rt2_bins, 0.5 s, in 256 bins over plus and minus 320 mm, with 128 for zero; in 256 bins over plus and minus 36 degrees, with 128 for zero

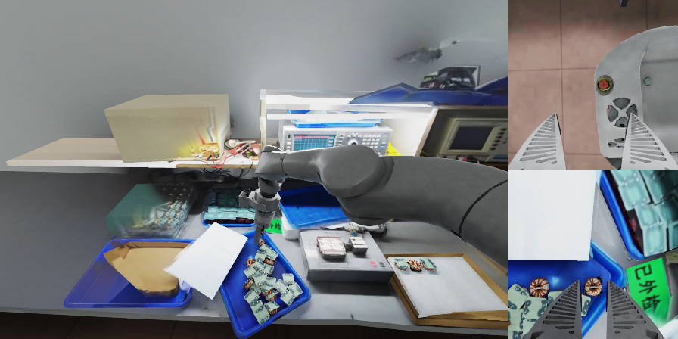R 619 5 40, 10 10 -99, 93 -37 6, 44. L 88 273 -229, 10 5 -99, -7 -100 -6, 119. Base. Camera 46 25 676, 87 0 -49, 0 -100 0

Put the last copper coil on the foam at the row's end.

0 128 128 122 128 128 128 161 128 128 128 128 128 128 2 128 128 128
